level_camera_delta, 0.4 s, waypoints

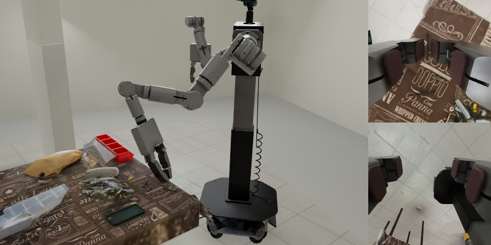R 121 661 2724, 0 100 -2, 98 0 -22, 101. L -78 810 1464, 38 91 -16, -39 0 -92, 23. Base. Head 53 44. Camera 864, 0 34 94, 100 0 0

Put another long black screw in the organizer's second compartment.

R500500500500500500500 L513502498500495498499
